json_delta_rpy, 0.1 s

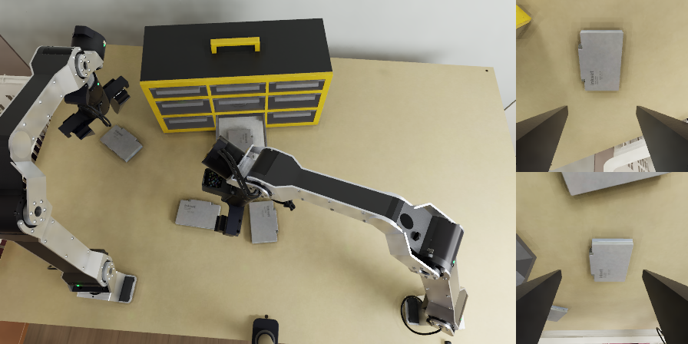R 184 112 79, 3 40 -91, -100 7 0, 84. L 348 402 117, 15 22 -97, -82 57 0, 67. Camera -45 22 794, 40 3 -92, 7 -100 0

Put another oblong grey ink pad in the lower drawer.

{"right": {"position": {"x": -1.8, "y": 12.7, "z": -4.4}, "grip": 0.97}}
